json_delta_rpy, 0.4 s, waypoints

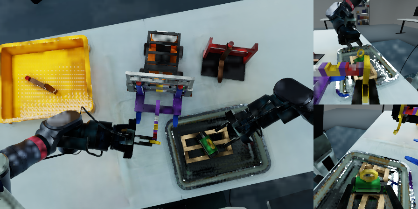R 204 -207 118, -31 85 -43, 94 35 0, 47. L 232 39 163, -30 -94 -18, -95 30 0, 8. Camera 172 24 992, 20 -4 -98, -19 -98 0

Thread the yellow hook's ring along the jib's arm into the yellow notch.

{"right": {"position": {"x": 0.0, "y": -0.1, "z": 0.1}, "grip": 1.00}, "left": {"position": {"x": 2.4, "y": -0.4, "z": -0.1}, "rotation": {"roll": 0.0, "pitch": -0.1, "yaw": -0.1}, "grip": 0.00}}
